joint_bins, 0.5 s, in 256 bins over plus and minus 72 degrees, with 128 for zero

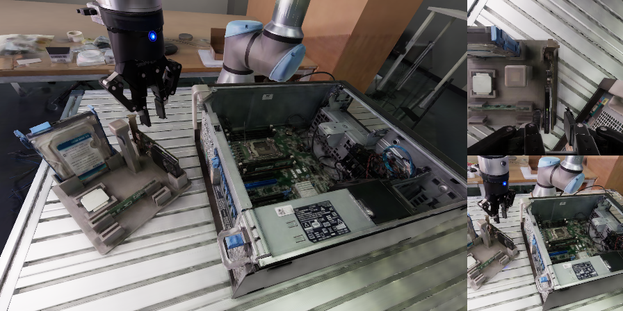R joints 32 -93 119 -117 -90 -92, 294 342 173, 0 0 -100, -82 -57 0, 30. Camera 267 688 414, -28 -64 -72, -95 29 12

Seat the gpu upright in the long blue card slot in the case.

128 128 128 128 128 128 87
